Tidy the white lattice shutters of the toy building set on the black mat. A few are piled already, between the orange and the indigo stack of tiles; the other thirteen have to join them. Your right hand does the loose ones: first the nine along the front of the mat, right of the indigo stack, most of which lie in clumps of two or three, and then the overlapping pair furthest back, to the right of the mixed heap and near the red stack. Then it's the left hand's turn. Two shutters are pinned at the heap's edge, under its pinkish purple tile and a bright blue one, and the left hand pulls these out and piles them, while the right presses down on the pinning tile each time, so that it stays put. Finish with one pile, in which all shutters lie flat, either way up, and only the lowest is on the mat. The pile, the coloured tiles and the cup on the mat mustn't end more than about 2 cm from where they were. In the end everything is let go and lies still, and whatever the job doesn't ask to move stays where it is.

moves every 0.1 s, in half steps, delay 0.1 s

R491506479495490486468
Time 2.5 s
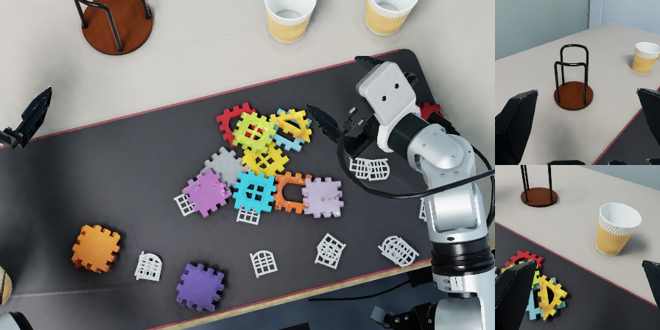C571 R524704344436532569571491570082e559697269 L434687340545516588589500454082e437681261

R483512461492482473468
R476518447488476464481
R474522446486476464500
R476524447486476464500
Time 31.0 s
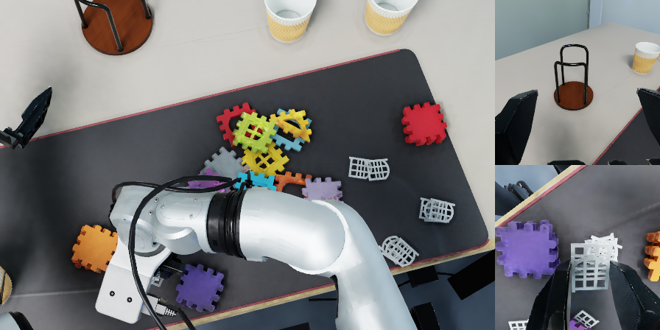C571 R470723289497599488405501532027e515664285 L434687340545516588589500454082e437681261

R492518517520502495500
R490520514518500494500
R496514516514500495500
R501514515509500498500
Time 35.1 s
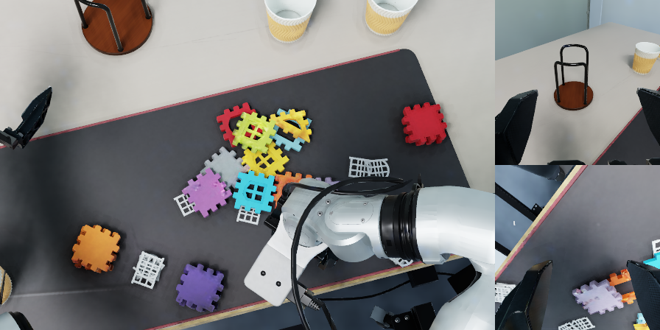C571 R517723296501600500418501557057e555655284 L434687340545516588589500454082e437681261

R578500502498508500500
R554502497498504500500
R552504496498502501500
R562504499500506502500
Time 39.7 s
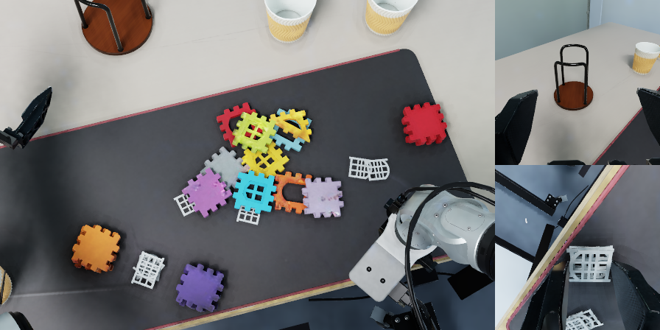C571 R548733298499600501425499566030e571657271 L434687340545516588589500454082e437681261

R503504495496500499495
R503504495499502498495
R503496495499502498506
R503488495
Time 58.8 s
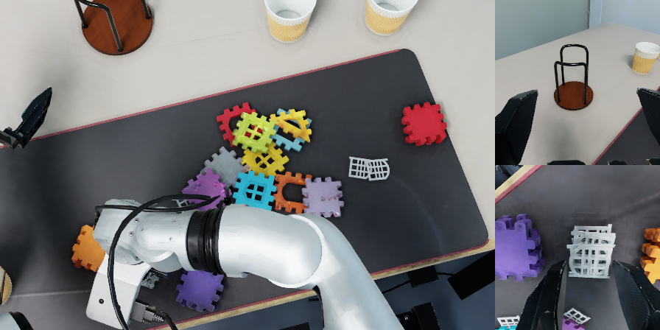C571 R468727292501600499406502533041e510667283 L434687340545516588589500454082e437681261

hold
hold
hold
hold
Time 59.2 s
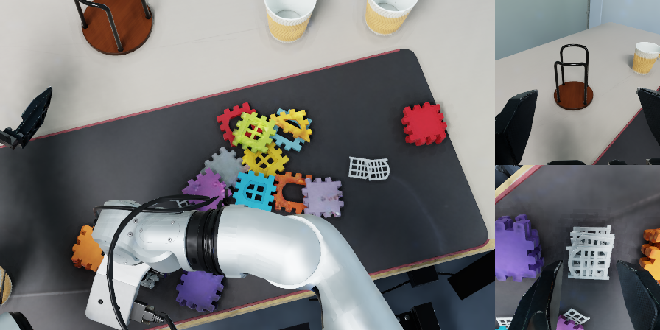C571 R468727292501600499406502533041e510667283 L434687340545516588589500454082e437681261

hold
hold
hold
hold
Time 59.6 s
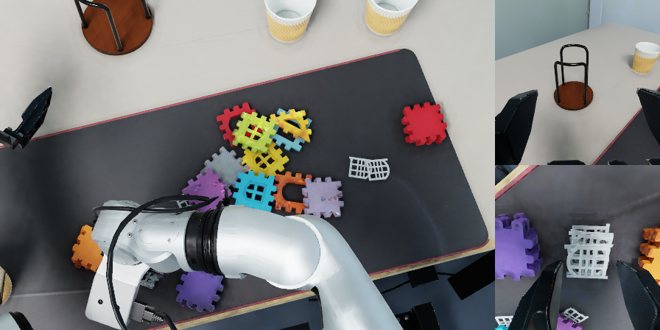C571 R468727292501600500405501532041e510667283 L434687340545516588589500454082e437681261

hold
R500490500
R500478500
R518472509500506500500
R536470515500510502500
R554482521500524500500
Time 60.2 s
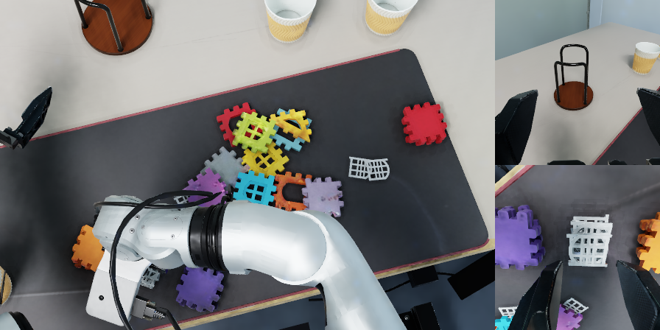C571 R471724295501600501406500535041e514665285 L434687340545516588589500454082e437681261

R559492520498532500500
R564498524498540501500
R568502525498542501500
R569502523498542500500
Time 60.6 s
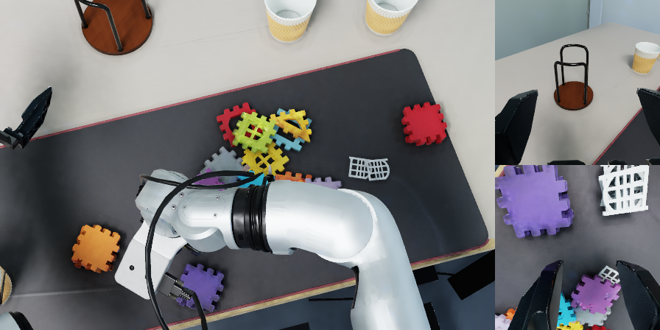C571 R481722300501600501415500553041e523663288 L434687340545516588589500454082e437681261

R568502525498542500500
R570502527498544500500
R570502527498544500500
R568502527498544500500
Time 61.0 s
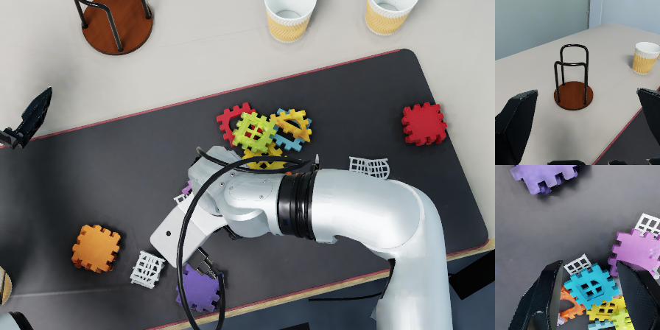C571 R494723306501600501432500574041e533662290 L434687340545516588589500454082e437681261

R568502527498542500500
R567502529498542500500
R567500529498544501500
R567500529500544502500
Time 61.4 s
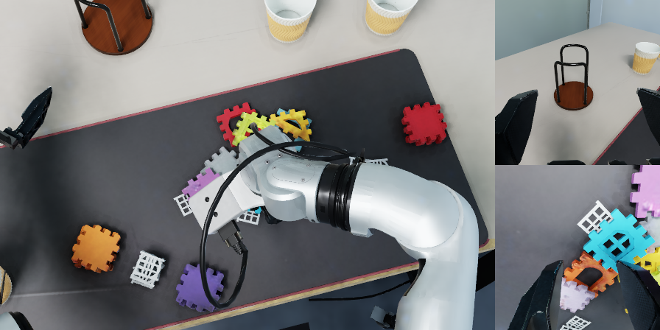C571 R508723311502600499456501590041e542662289 L434687340545516588589500454082e437681261

R566498533500544502500
R566498533500544502500
R566498534500544502500
R566500533500544502500
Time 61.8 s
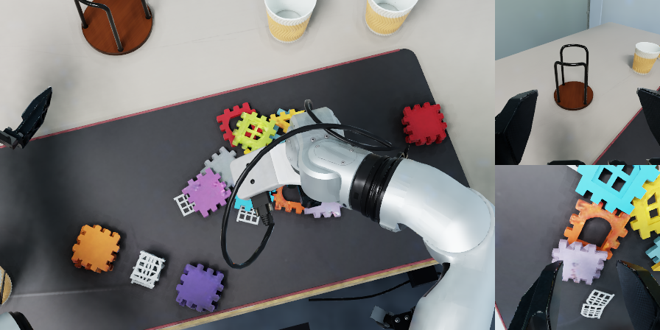C571 R521723317501600500482501598041e548662288 L434687340545516588589500454082e437681261

R561502529500540502500
R544502521500532502500
R535506519500522502500
R529508515500514502500
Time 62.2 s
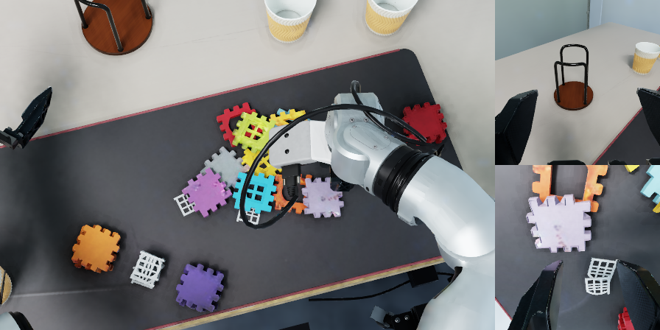C571 R529724321502600500501500600041e551663287 L434687340545516588589500454082e437681261

R527510515500512502500
R524508512500508500500
R518506509500508500500
R513506507
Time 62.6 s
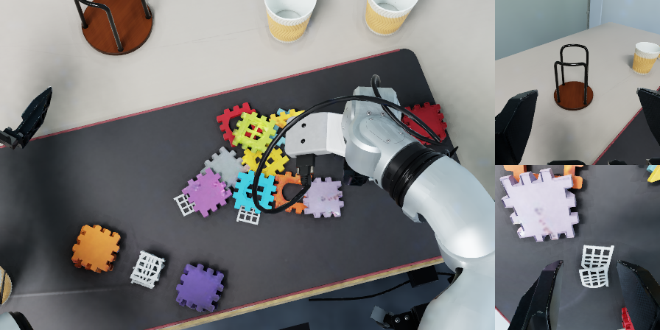C571 R534726324501600500508500600041e551665287 L434687340545516588589500454082e437681261

R513508505
R513508505
R513508505
R513506505
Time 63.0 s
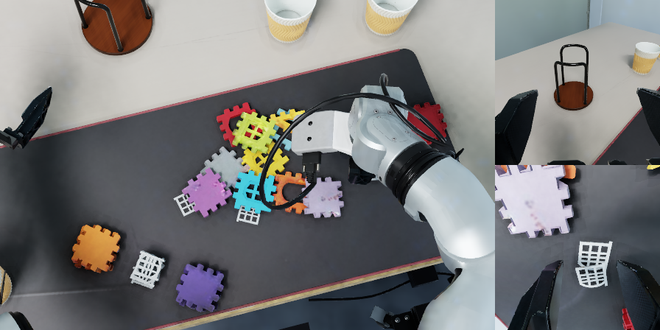C571 R536728324500600499509501600041e551666287 L434687340545516588589500454082e437681261

R507504504
R506502501
R504500501
R504500501
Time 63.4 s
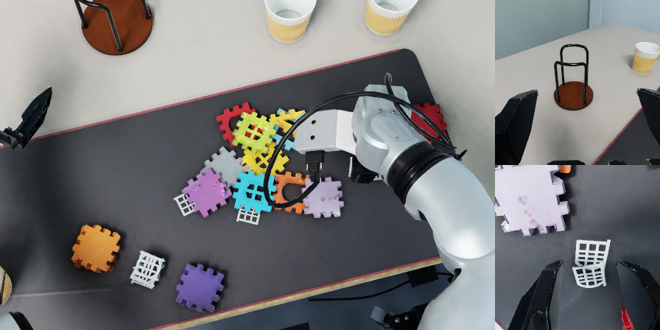C571 R536728325500600499509501600041e551666287 L434687340545516588589500454082e437681261

R506500501
R506500501
hold
hold
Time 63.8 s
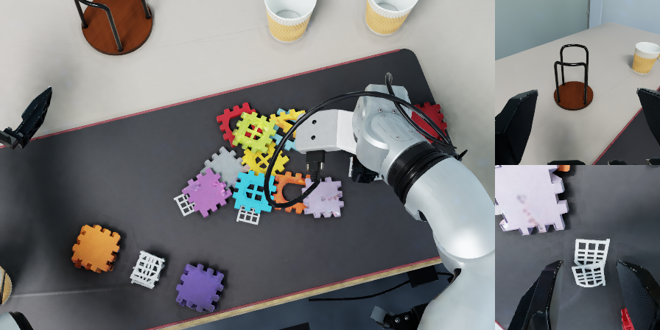C571 R537729325500600499509501600041e551667287 L434687340545516588589500454082e437681261

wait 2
R501510502500502500500
R501520502500506500500
R501526502500506500500
R497522503
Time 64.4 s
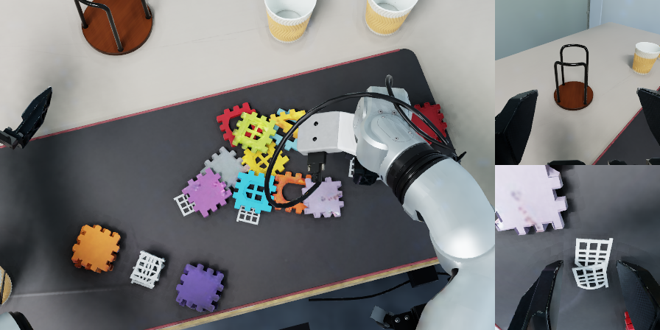C571 R538731325502600498511502599041e551668287 L434687340545516588589500454082e437681261

R495516503
R493512502
R494508499500502502495
R495508497500500502495
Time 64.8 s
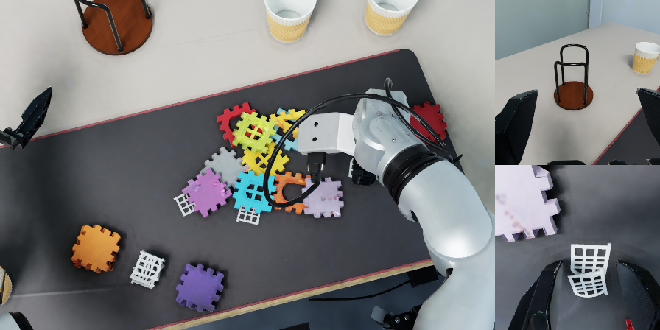C571 R538733326502600500512500599039e550669287 L434687340545516588589500454082e437681261

R495508495498500501492
R494508492498500501492
R496508493498500501492
R494508492497500503492
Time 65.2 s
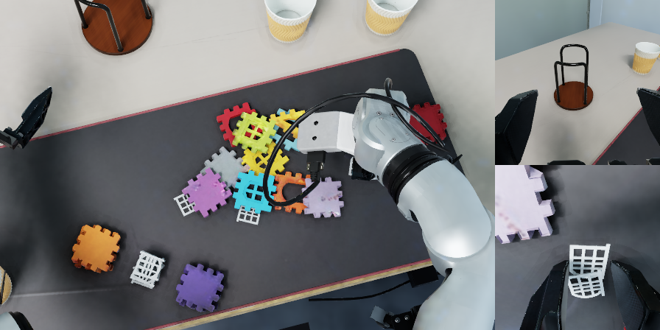C571 R538733326502600501512499599030e550670287 L434687340545516588589500454082e437681261

R496508493498500501492
R498508493496500501492
R498508493496500501495
R496508491496500501495
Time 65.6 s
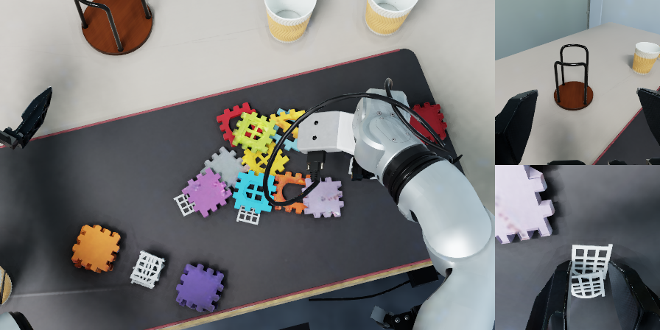C571 R538733326501600500513500599027e550669287 L434687340545516588589500454082e437681261

R496500491498500501506
R496492491
R498470493
R496450499
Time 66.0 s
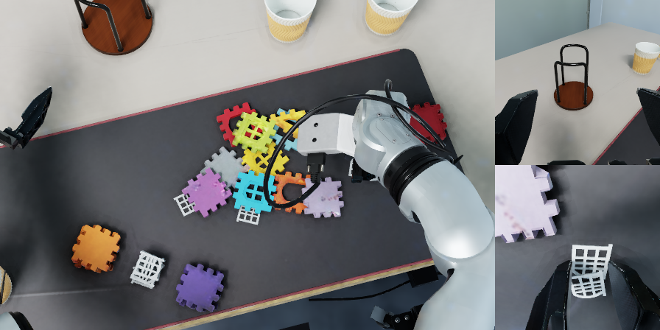C571 R538732325501600500512500599027e550669287 L434687340545516588589500454082e437681261

R495458503
R496480499
R498494500
R498494501
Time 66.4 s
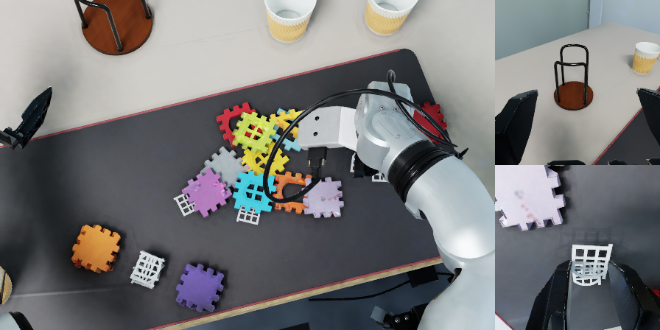C571 R537727325501600499512501599027e551666287 L434687340545516588589500454082e437681261

R497494503
R497494503
R498494501
R498496501
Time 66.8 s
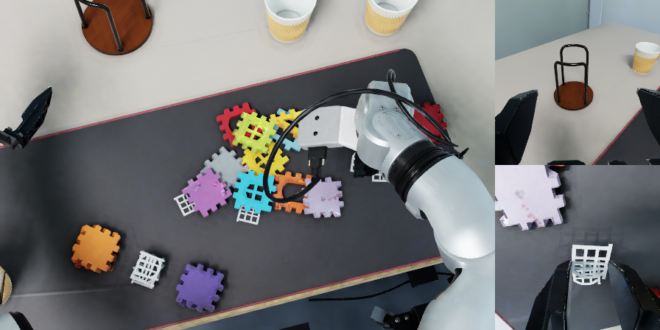C571 R537727325501600499512501599027e551666287 L434687340545516588589500454082e437681261

hold
hold
hold
R482496491500492500500
R465492483500484500500
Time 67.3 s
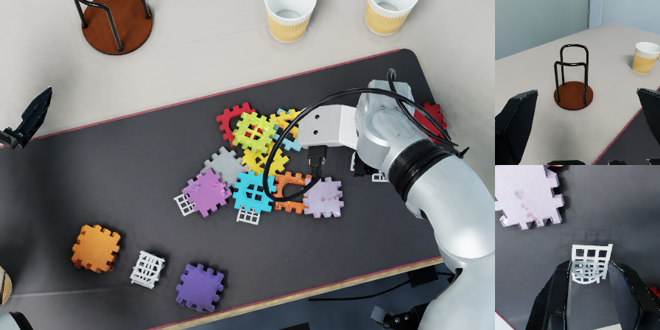C571 R537726325501600500512500599027e551665287 L434687340545516588589500454082e437681261

R445488472500474500500
R434488466500466500500
R447492471498472500500
R445494470498470500500
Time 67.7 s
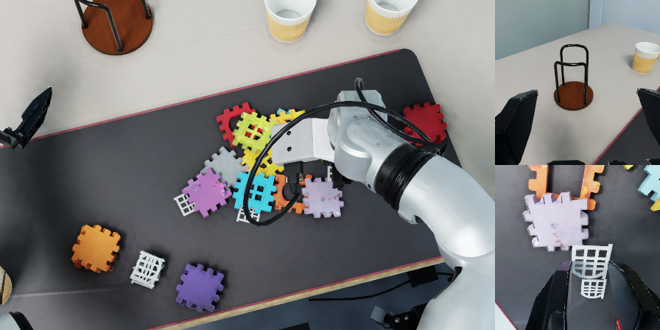C571 R526724320501600499494501600027e550663287 L434687340545516588589500454082e437681261

R438494466500468500500
R444494470500472500500
R442496469500472500500
R438496468502468500500
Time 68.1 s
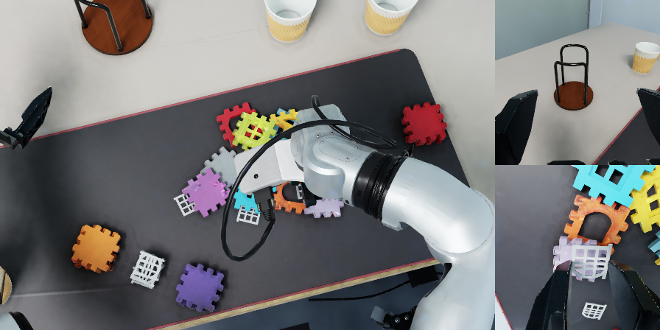C571 R518723316501600498479502598027e547662288 L434687340545516588589500454082e437681261

R445496472502472500500
R443494474502470500500
R435494472502468500500
R444494476502472500500
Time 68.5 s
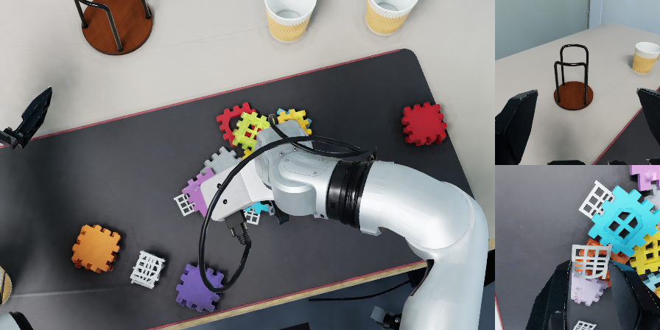C571 R508722310501600498463502593027e541661289 L434687340545516588589500454082e437681261

R443494474502470500500
R435492472502466500500
R440494475502470500500
R444494478503472503500
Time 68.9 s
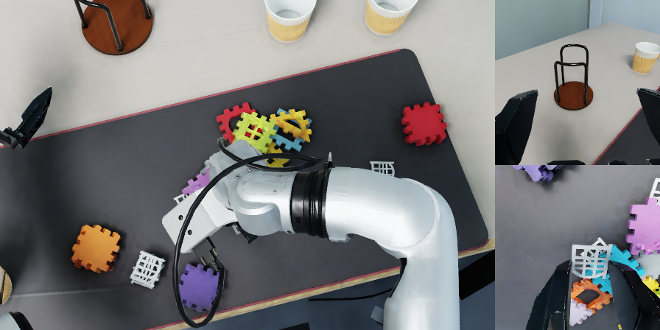C571 R497722304502600498445503583027e534661290 L434687340545516588589500454082e437681261

R436494474503470503500
R444494478501472502500
R443492480501474502500
R438492477501470502500
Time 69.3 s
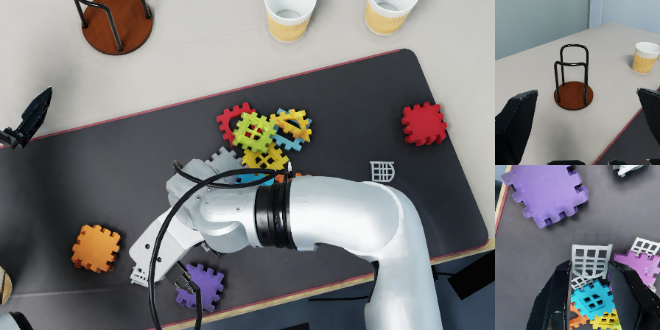C571 R486721299502600498431502572027e524661288 L434687340545516588589500454082e437681261

R431492471501468502500
R436492476501472502500
R460494488501484502500
R465494490501492502500
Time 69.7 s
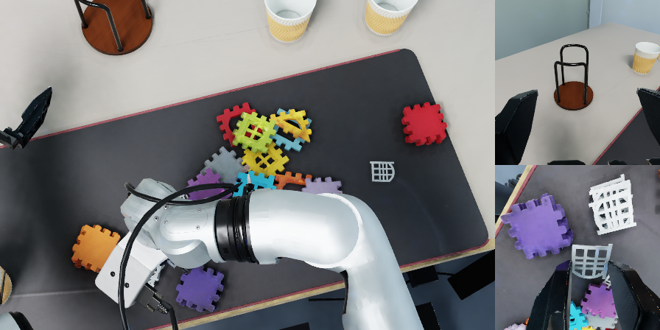C571 R476721294502600499420502559027e517661286 L434687340545516588589500454082e437681261

R465494490
R466496488
R474504496
R480512497
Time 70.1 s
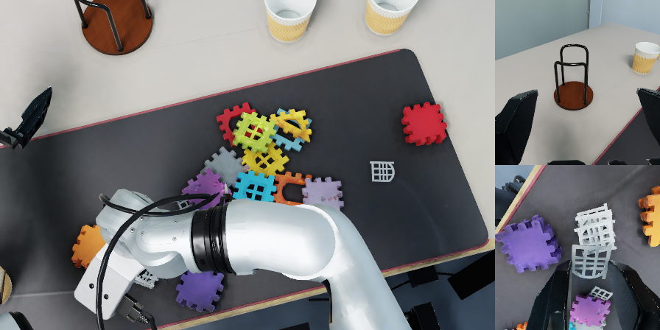C571 R470720292502600499418502558027e512662284 L434687340545516588589500454082e437681261

R483514496
R490518498
R496518501
R498520501
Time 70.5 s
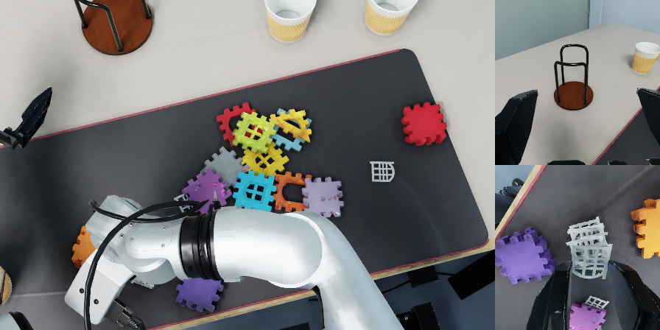C571 R468722291501600499418502558027e510664283 L434687340545516588589500454082e437681261

R500516502
R500516502
R500516502
R500514502502498500514
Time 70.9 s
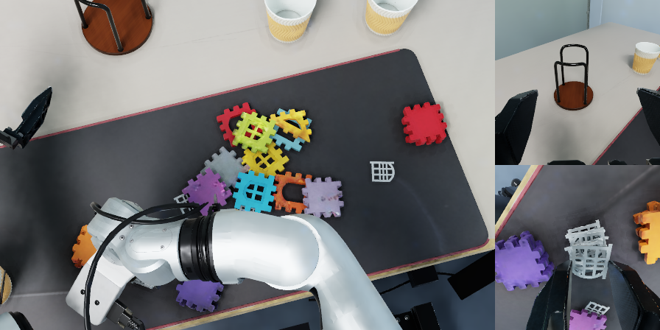C571 R468725291501600499419502558027e509665282 L434687340545516588589500454082e437681261

R500508500502498500511
R500506500500498500506
R500506498
R502506500
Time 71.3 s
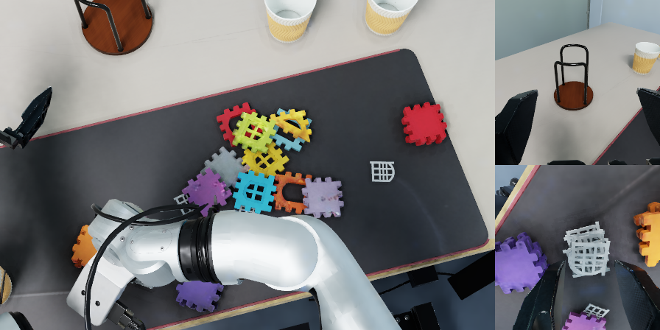C571 R468725291501600499418501558037e509666282 L434687340545516588589500454082e437681261

R500506498
hold
hold
hold
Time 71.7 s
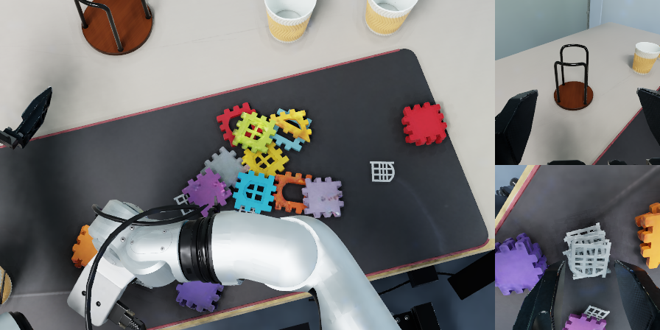C571 R468726291501600499418501557037e509666282 L434687340545516588589500454082e437681261

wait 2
R502488500
R502476500
R520470509500502500506
R537472515500506502506
R558484522500514502500
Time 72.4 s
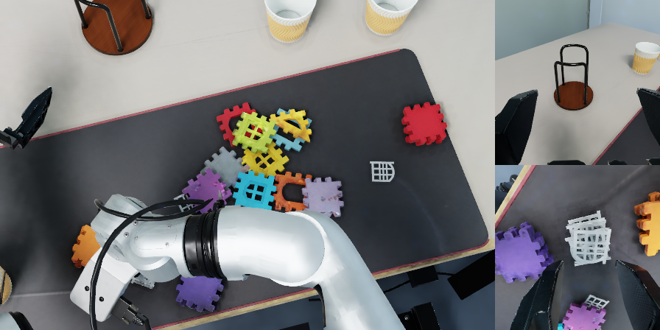C571 R470723293501600501419501558041e512664284 L434687340545516588589500454082e437681261

R563492519498518501500
R554498515498518501500
R558502516498520501500
R563502519498522501500
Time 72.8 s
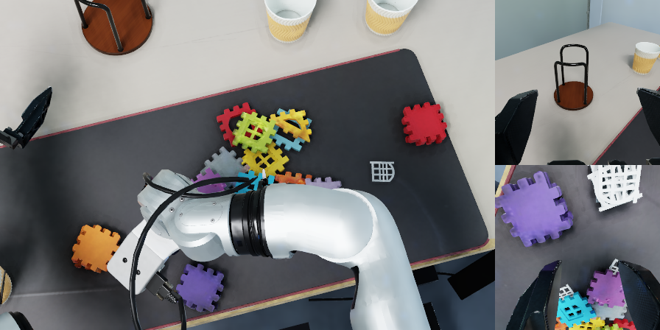C571 R483721299501600501426500568043e523662288 L434687340545516588589500454082e437681261

R572502524498524500500
R548502514498516500500
R548502514498516501500
R557502520498520501500
